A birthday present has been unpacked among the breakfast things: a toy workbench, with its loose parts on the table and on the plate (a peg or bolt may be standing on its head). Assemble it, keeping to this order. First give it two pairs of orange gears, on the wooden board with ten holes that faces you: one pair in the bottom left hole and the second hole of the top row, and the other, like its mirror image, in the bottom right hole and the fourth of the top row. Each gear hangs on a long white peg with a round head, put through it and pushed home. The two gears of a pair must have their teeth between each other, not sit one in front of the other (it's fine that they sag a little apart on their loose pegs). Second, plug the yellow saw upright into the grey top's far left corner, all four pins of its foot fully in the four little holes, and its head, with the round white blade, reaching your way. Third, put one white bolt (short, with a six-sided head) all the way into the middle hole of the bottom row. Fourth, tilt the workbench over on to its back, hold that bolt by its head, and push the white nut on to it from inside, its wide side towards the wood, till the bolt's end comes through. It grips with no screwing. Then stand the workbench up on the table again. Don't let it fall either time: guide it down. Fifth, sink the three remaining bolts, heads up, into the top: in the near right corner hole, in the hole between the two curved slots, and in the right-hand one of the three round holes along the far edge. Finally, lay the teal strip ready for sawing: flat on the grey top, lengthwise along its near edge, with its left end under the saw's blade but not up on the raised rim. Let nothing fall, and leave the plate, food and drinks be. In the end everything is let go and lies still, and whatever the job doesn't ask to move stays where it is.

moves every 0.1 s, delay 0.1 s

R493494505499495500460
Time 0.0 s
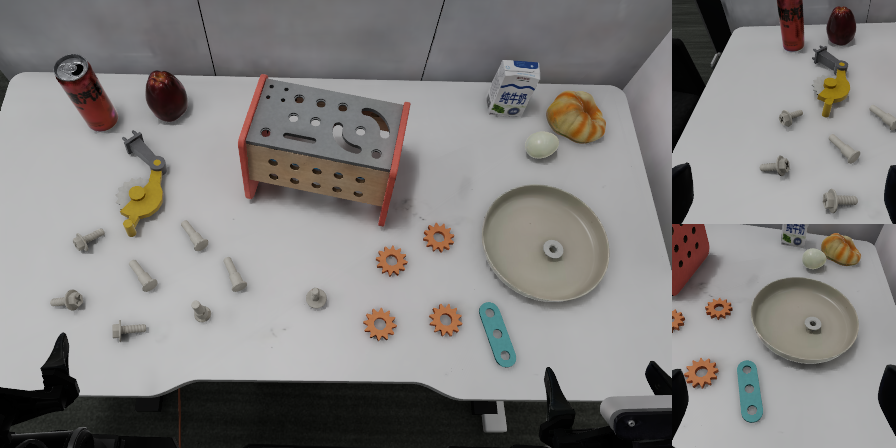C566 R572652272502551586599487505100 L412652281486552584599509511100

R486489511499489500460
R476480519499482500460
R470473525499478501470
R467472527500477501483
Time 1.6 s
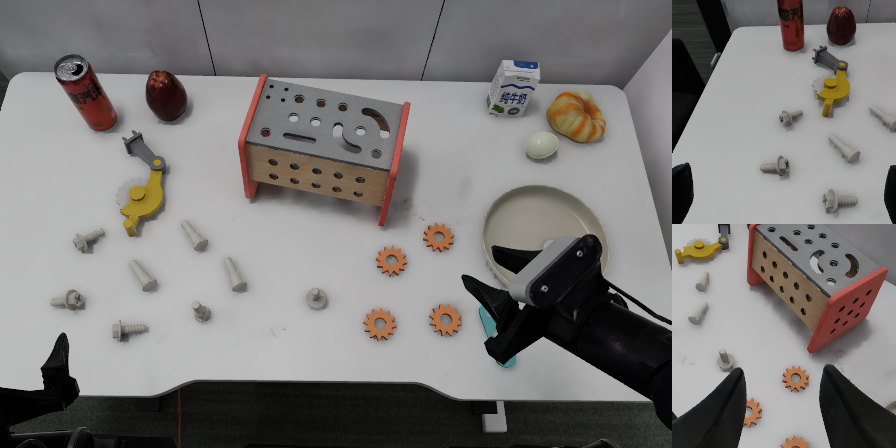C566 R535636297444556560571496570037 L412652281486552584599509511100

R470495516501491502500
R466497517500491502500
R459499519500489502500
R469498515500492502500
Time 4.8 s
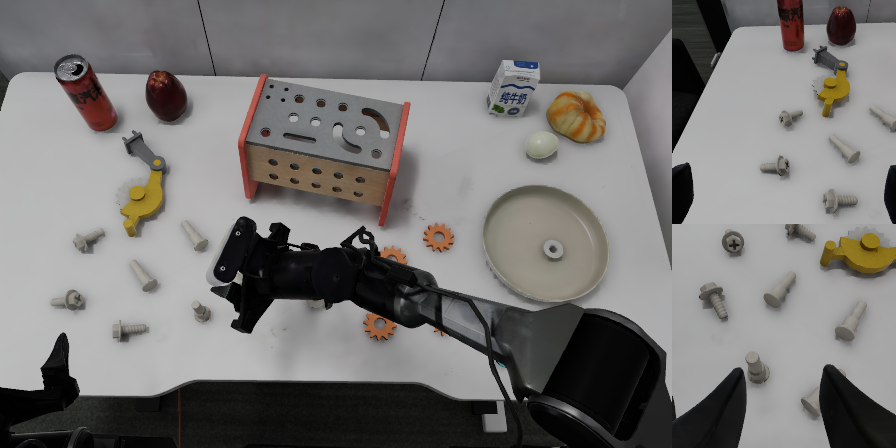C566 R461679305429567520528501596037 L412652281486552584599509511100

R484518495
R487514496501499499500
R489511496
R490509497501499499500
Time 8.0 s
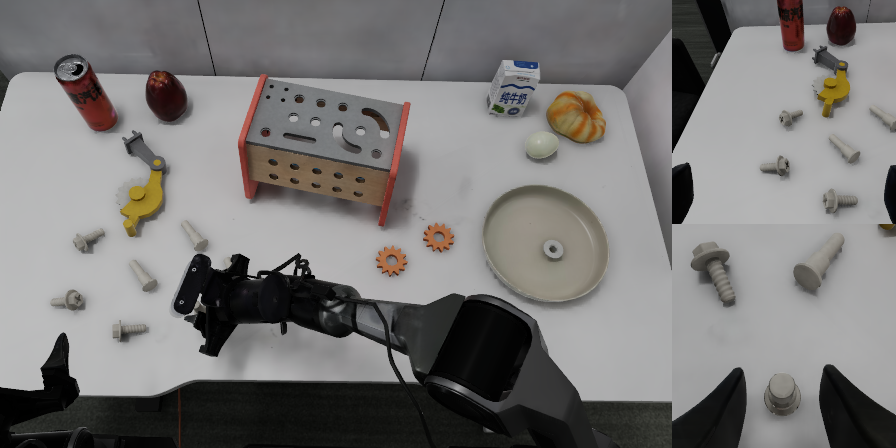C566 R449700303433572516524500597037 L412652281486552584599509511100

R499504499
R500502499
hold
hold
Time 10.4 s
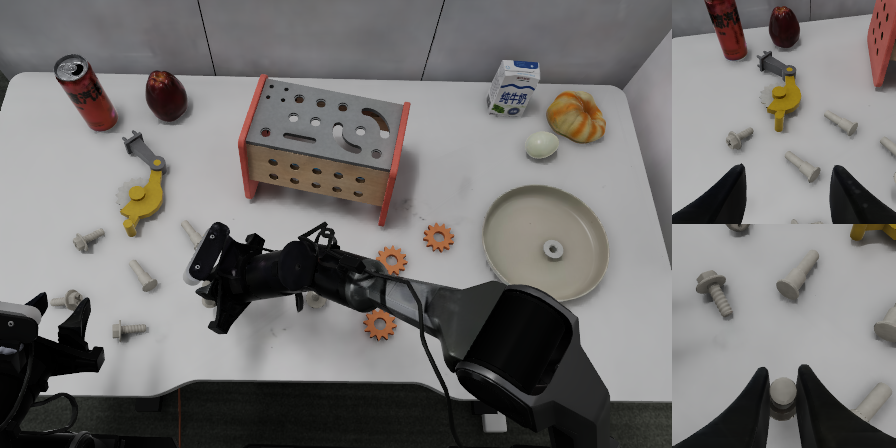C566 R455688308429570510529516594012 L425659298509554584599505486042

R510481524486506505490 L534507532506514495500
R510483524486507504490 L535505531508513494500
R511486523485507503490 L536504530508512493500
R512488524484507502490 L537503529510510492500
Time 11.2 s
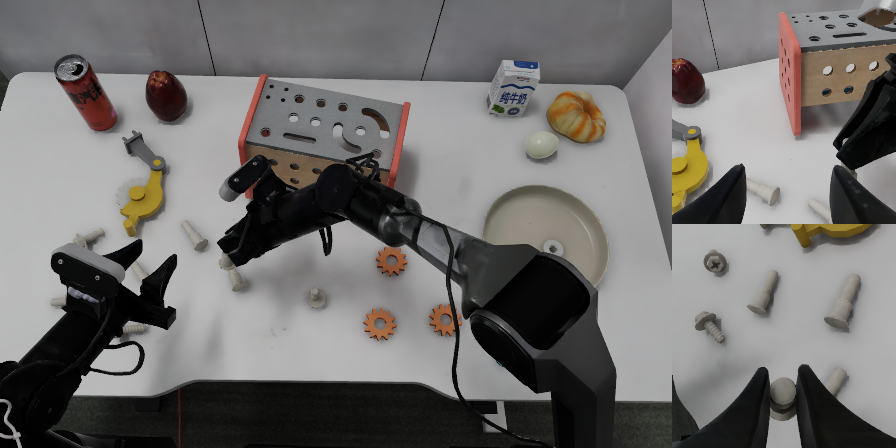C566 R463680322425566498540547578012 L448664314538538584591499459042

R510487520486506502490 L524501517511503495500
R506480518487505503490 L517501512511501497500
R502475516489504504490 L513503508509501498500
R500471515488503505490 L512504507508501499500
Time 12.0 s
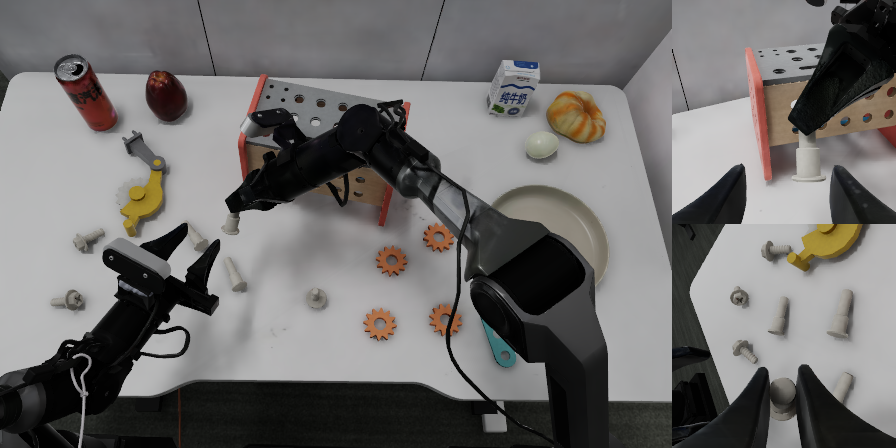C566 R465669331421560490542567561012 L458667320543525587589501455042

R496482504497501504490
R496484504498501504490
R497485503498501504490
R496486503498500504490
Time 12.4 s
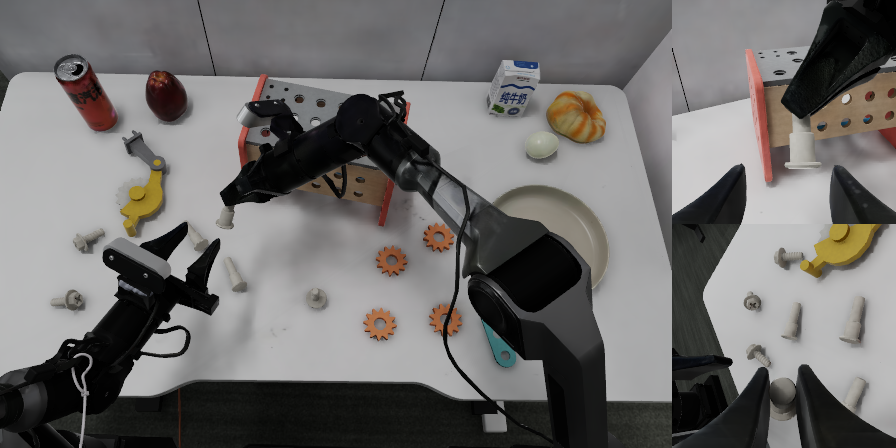C566 R464665332419558489541569560012 L458667320543524587590501455042

R497486503498500504490
R497487503498500504490
R498489503499501503490
R498492503
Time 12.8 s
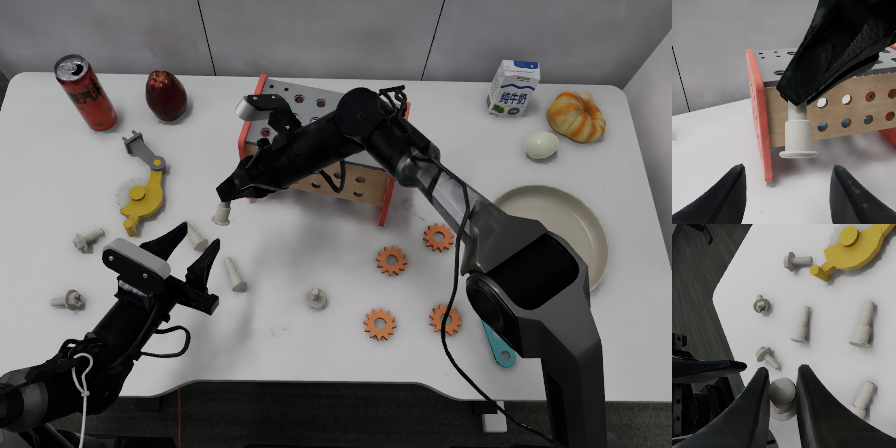C566 R463663332418556487539571559012 L458667320543524587590501456042

R499494503
R499494503
R499494503
R499494503
R499495503
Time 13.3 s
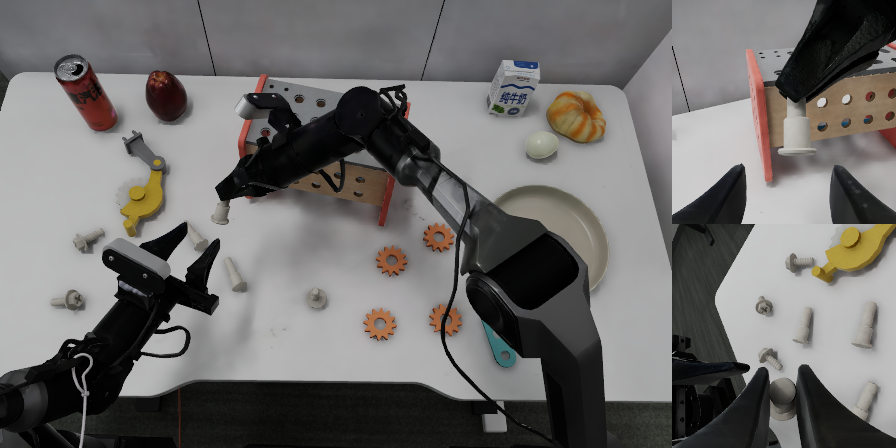C566 R463662332418556487539571558012 L458667320543524587590501456042

R500496502
R500498501
hold
hold
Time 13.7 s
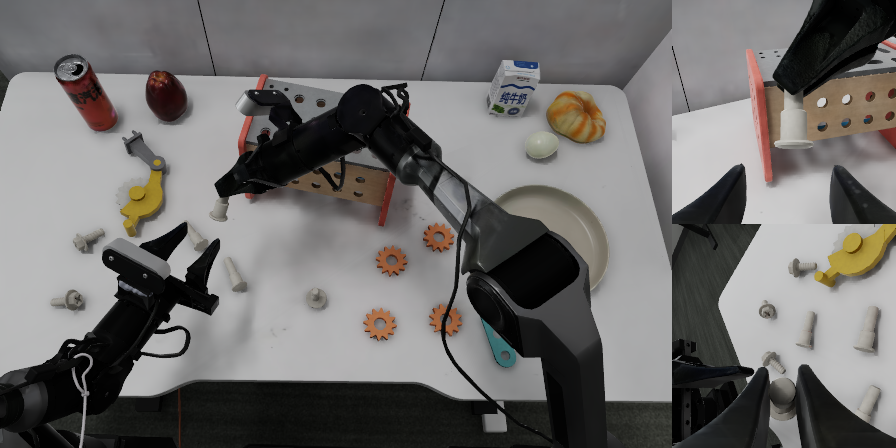C566 R463661333417555488539572558012 L458667320543524587590501456042

hold
L504501506
L508502511
L509501513
L509497514
L508496513
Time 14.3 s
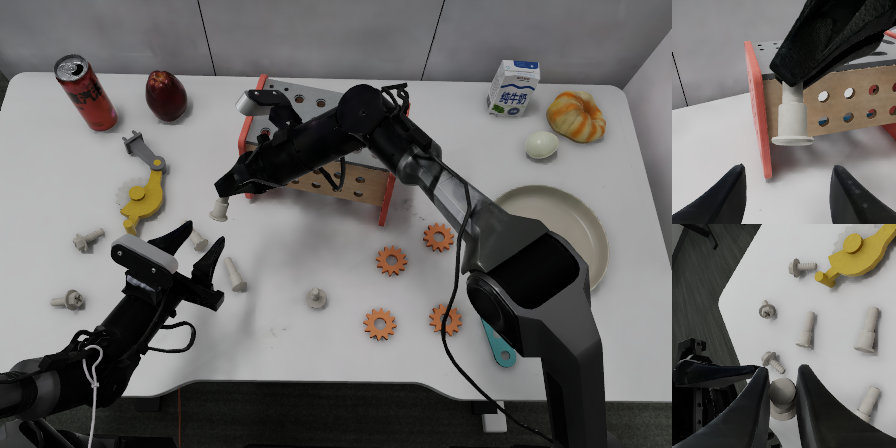C566 R463661333417555488539572558012 L460670323542526587590501456042

L508496513
L506496510
L505496509
L505496510
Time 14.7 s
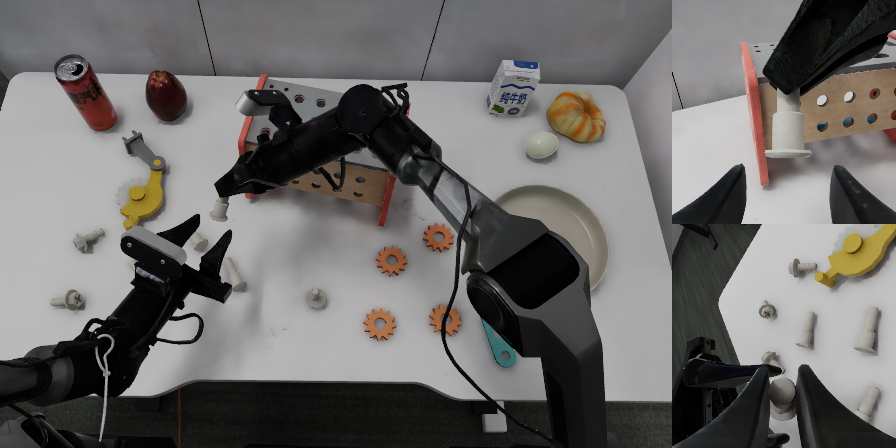C566 R463661333417555488539572558012 L461670325543526587590501456042

L506496511
L506496511
L504495508
L503494506
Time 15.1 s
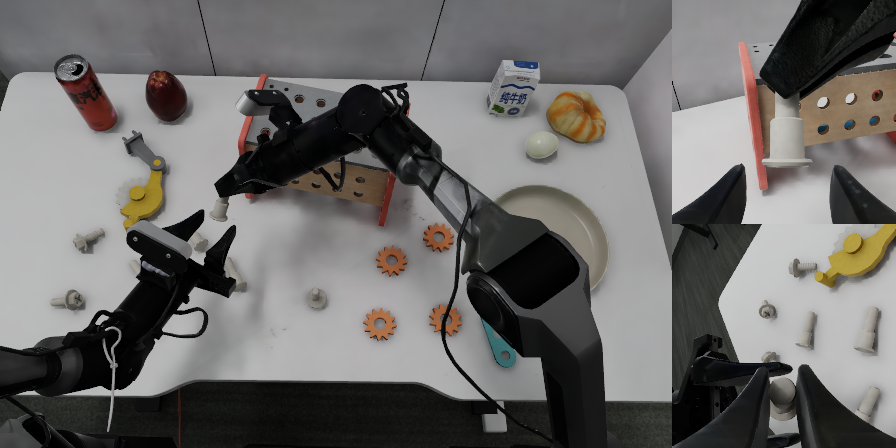C566 R463661333417555488539572558012 L463671327543526587590501456042

L502494505
L502495504
L502495504
L502495504
L502495503
L501497502
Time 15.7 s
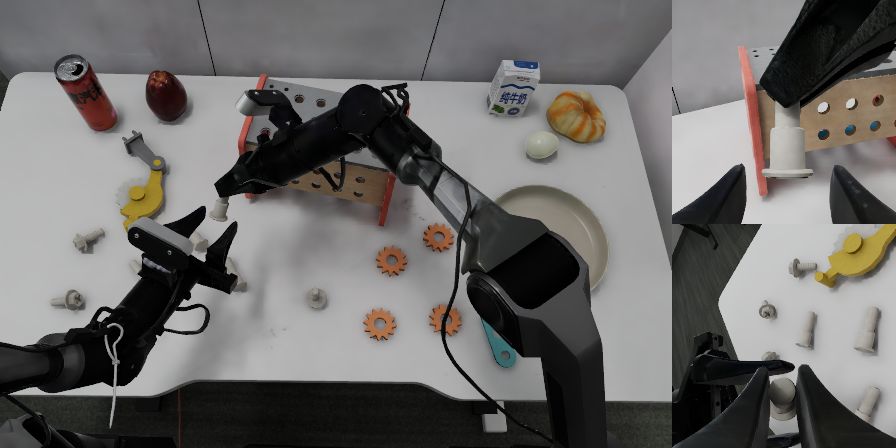C566 R463661333417555488539572558012 L463670328543525587590501456042

hold
hold
hold
L500500500499500500460
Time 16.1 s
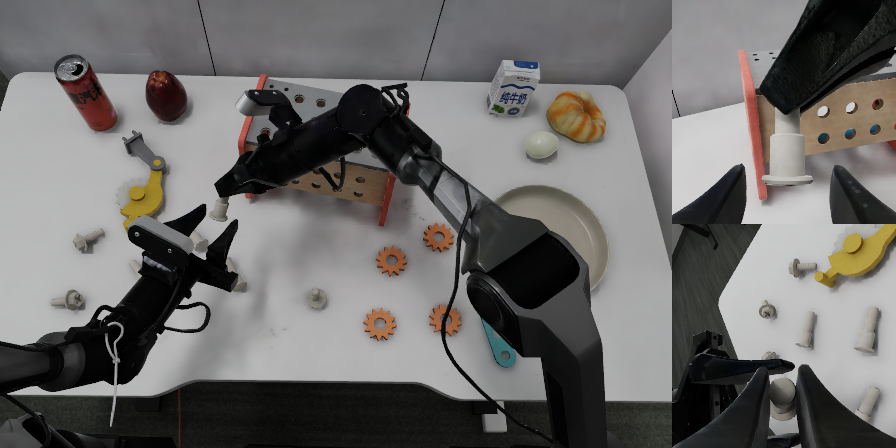C566 R463661333417555488539572558012 L463670328543525587590501455042

L500500500499500500460
L500500499499500500473
L500500499499500500476
L500500499499500500476
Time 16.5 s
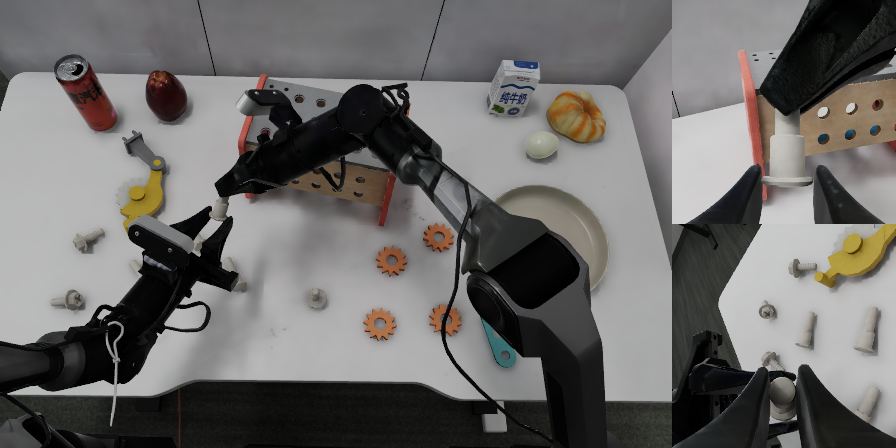C566 R463661333417555488539572558012 L463670328543525587590501455025

L500500499500500500476
hold
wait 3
R500500500500500500524
R500500500500500500524
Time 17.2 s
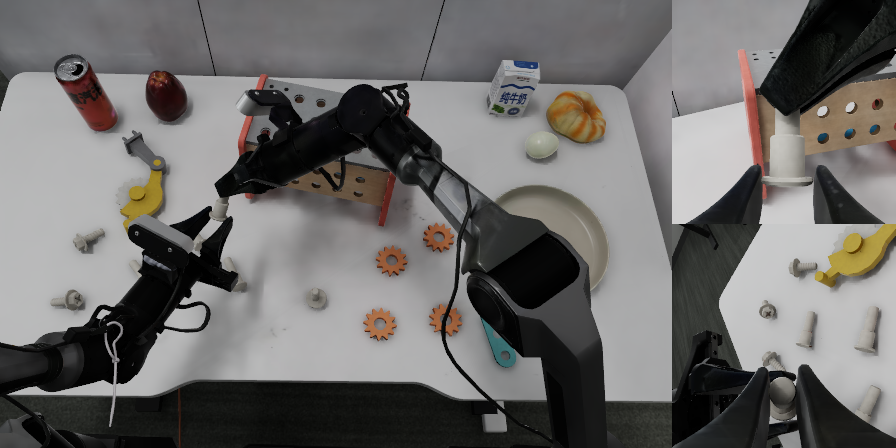C566 R463661333417554488539572558017 L463670328543525587590500455025

R500500500500500500517
hold
hold
hold
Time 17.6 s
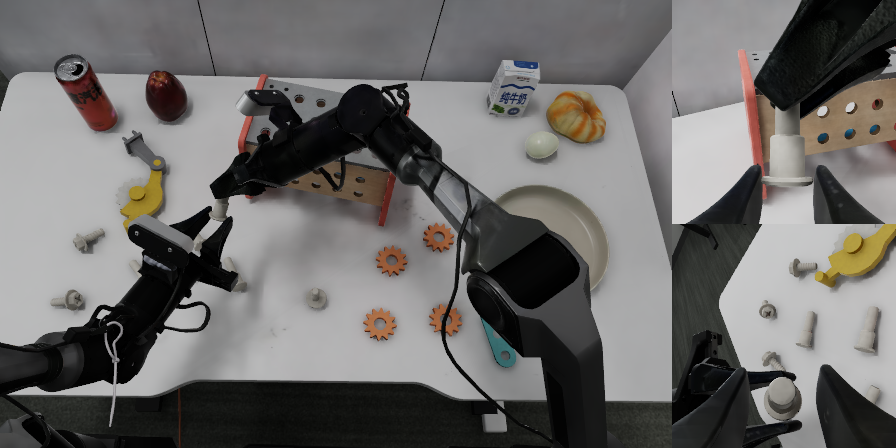C566 R463661333417554488539572558034 L463669328543525587590500455025

hold
R509494502500502500500
R519488503500504499500
R527491504502508497500
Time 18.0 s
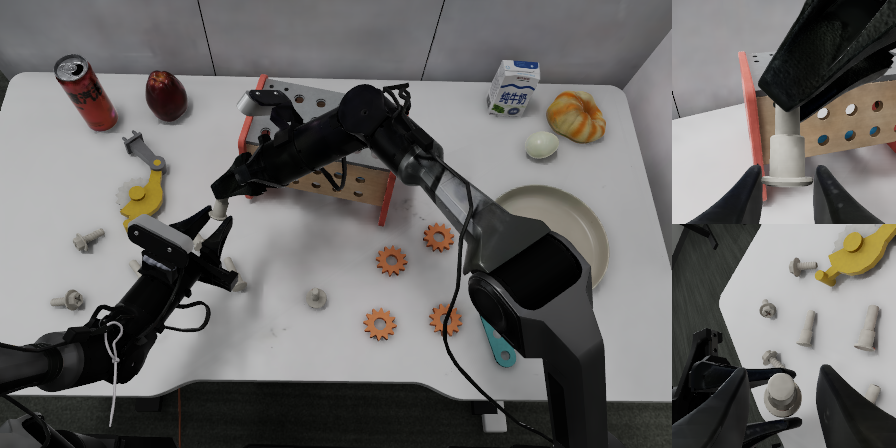C566 R465660332417555488539572557034 L463669328543524587590501455025

R530498504504511495500
R532513503507515492500
R533524503509516489500
R535530504510516488500
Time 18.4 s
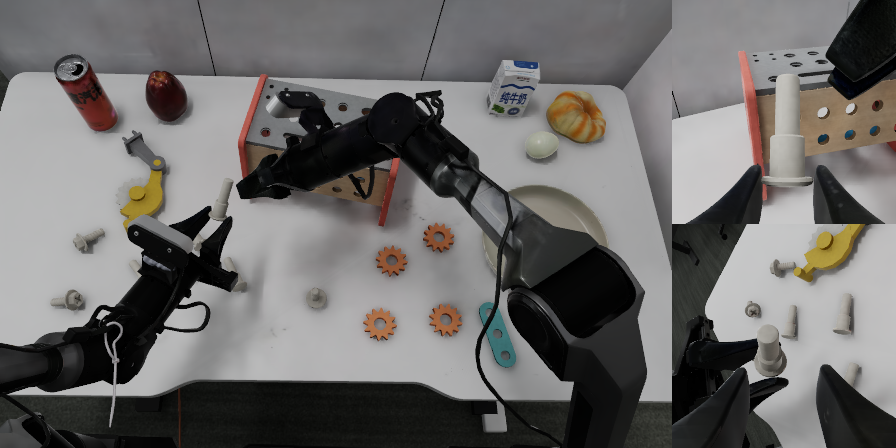C566 R475661331421561502552566554034 L463669328543525587590501455025

R536531505511515488500
R528524504509511491500
R528523504509510491538
R530524503509510490538
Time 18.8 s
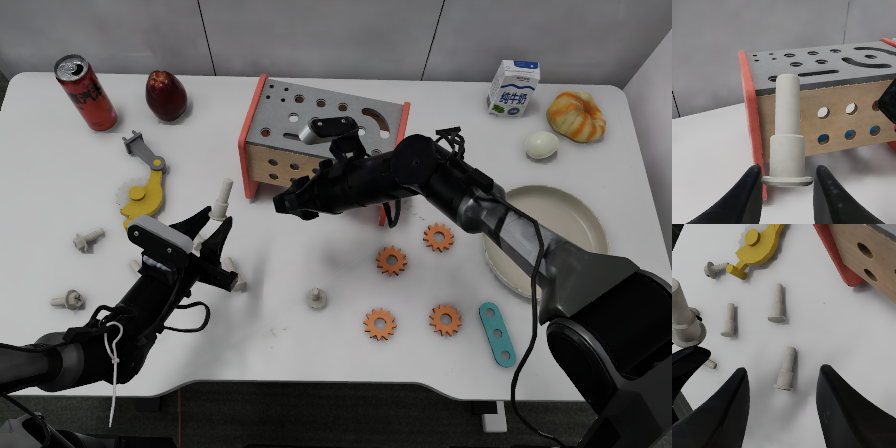C566 R486669332430569518566555551048 L463669328543525587590501455025

R530523502509509490524
R531524501509509490505
R533524500509509490500
R532523500509509490500
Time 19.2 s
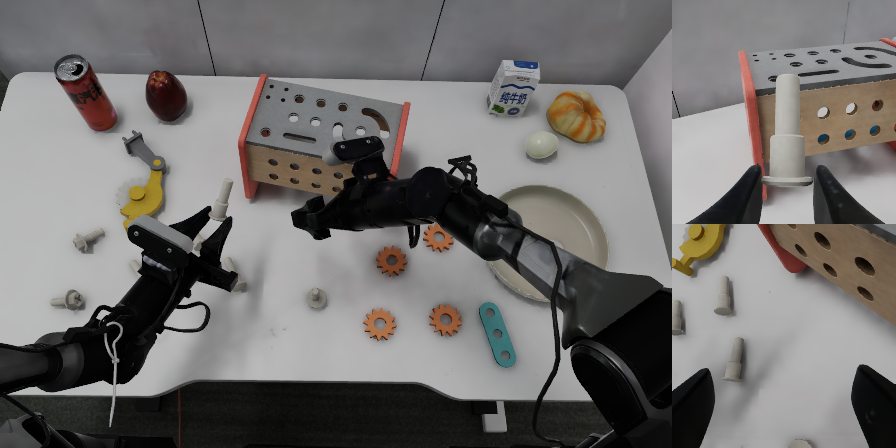C566 R496677331440574531577543548072 L463669328543525587590501455025

R533523499510509490500
R534524498510508490500
R534523497510507490500
R534522496511506489500
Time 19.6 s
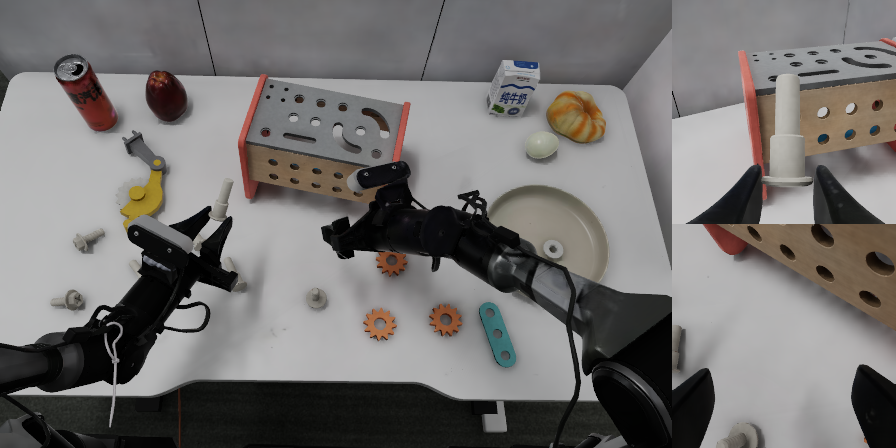C566 R508686329452577542585529543072 L463669328543525587590501455025

R532520496511505489500
R527517496510505491500
R522513497508504493500
R516509497507502494500
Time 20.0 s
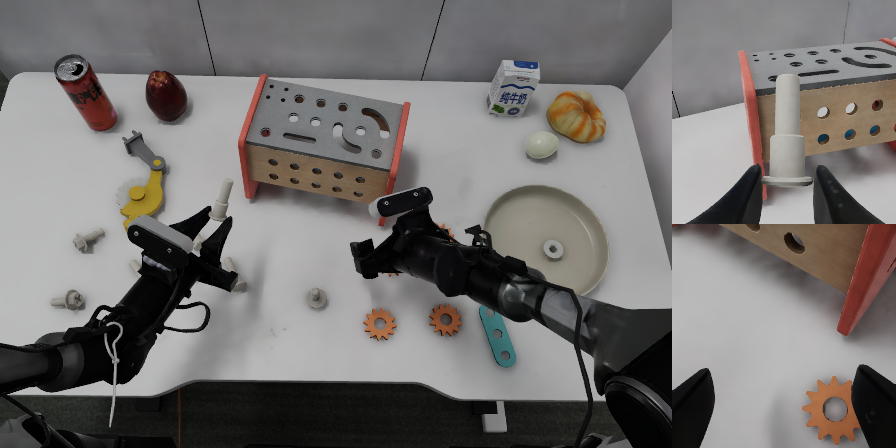C566 R518693326463578551590516541072 L463669328543525587590501455025

R513507497506501494500
R511506497505501495500
R509505498505501495500
R508504498504501496500
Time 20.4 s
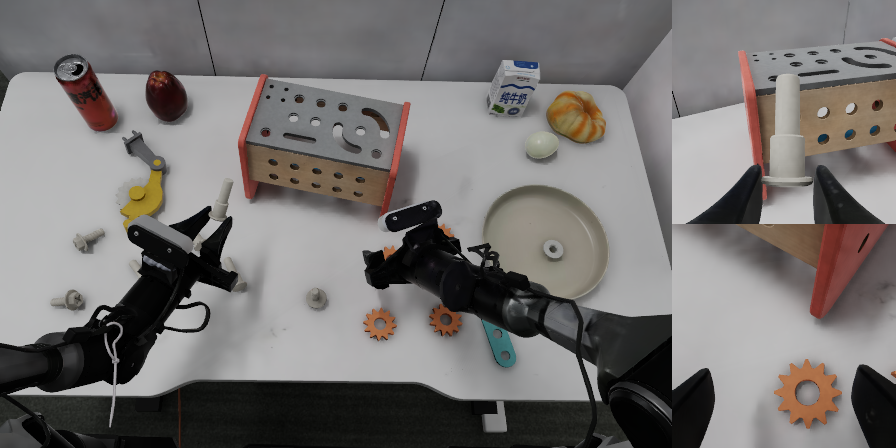C566 R522695325468577555591509541072 L463669328543525587590501455025

R507504498504501497500
R507504498504501497500
R507504498504501497500
R504503499503500498500
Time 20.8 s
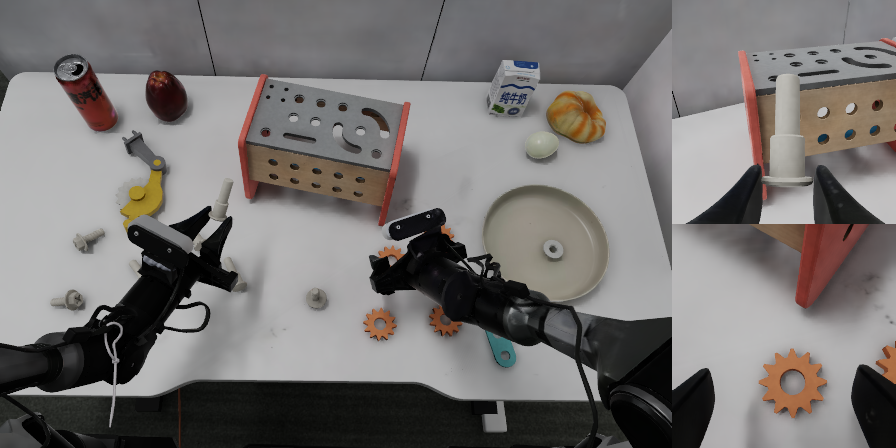C566 R524696323471576558592505540072 L463669328543525587590501455025

R502501500
hold
hold
hold
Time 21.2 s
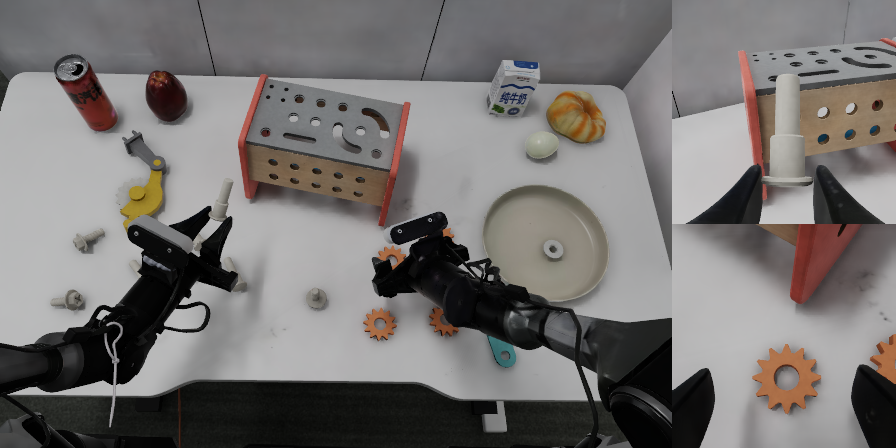C566 R525697323471576558591503540072 L463669328543525587590501455025

R498511504499500498500
R497520507497501497500
R496525508496501496500
R497517507497500497500
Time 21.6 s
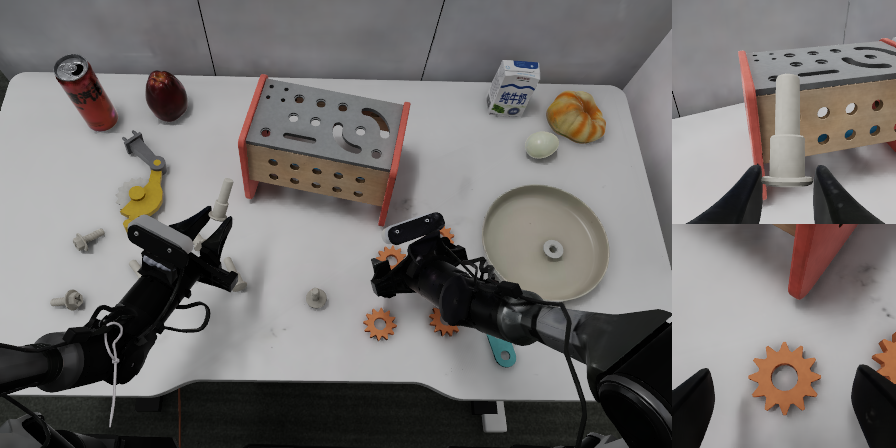C566 R525701324474578556592502540072 L463669328543525587590501455025

R497514506498500498500
R497513506498501498500
R497515506498501499500
R498513506498501499500
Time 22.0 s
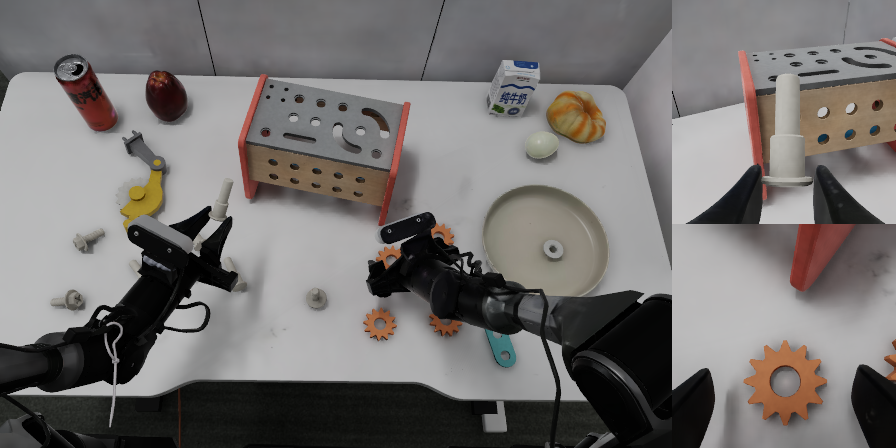C566 R524705325475580554592501540072 L463669328543525587590501455025

R498509505
R498508505499500499500
R498509505
R499511505498501498500
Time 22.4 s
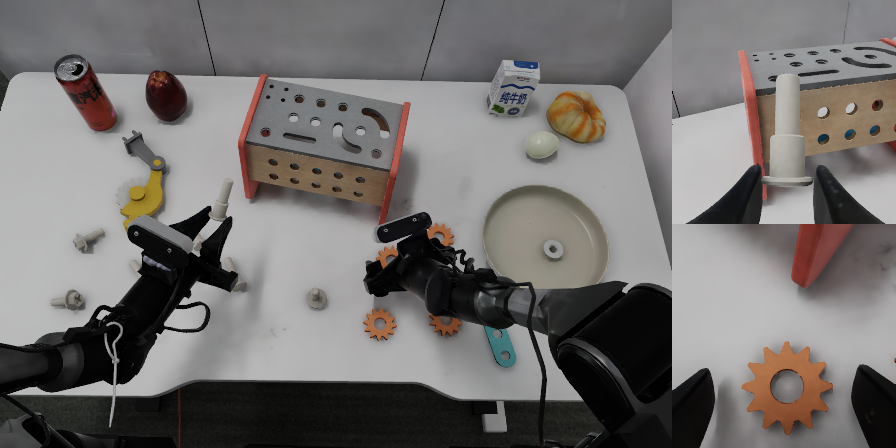C566 R523708326476581553592501540072 L463669328543525587590501455025

R499510505
R499507505
R500505503
R500503503
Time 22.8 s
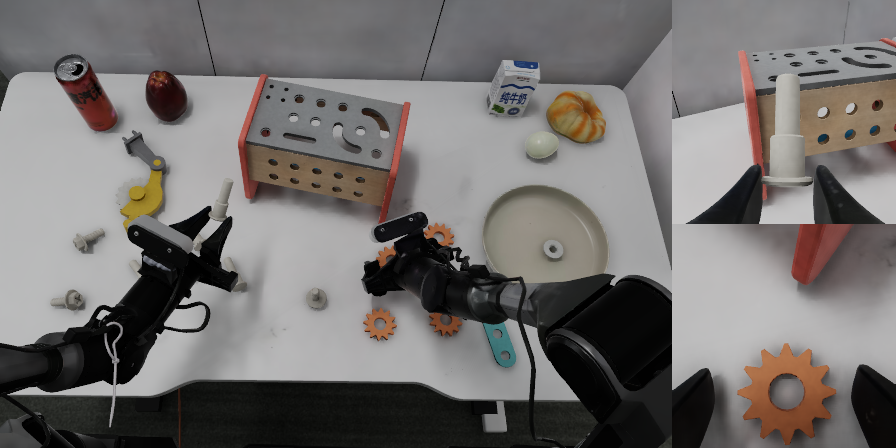C566 R523710326477582552592501539072 L463669328543525587590501455025

R500502503
R500502502
R500502502
R500502502
R500502502
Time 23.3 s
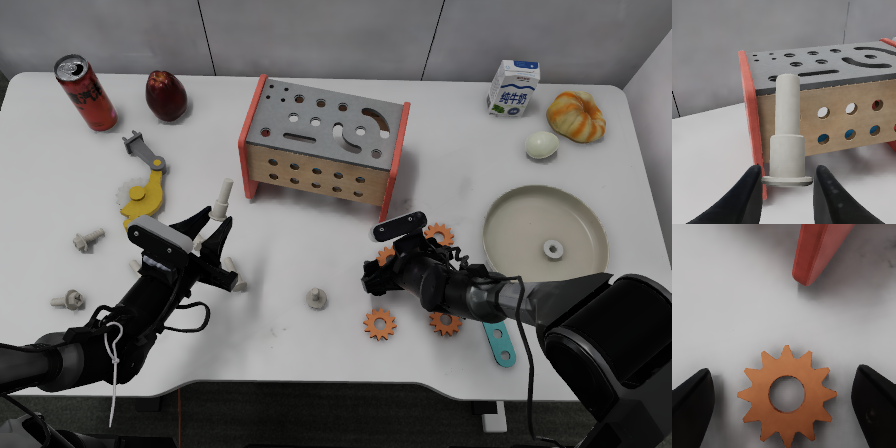C566 R523710327477582552592500540072 L463669328543525587590501455025

hold
hold
R500500500500500500460
R500500500500500500460
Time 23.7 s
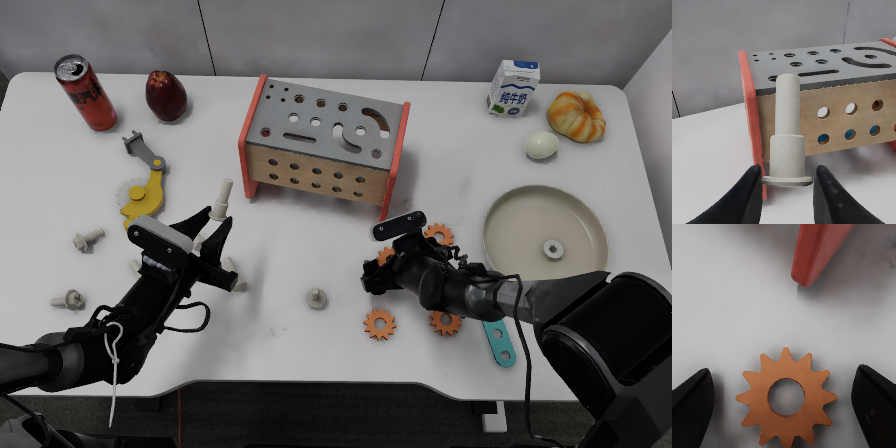C566 R523710327477582552592500539058 L463669328543525587590501455025

R500500500500500500460
R500500500500500500460
R500500500500500500460
R500500500500500500460
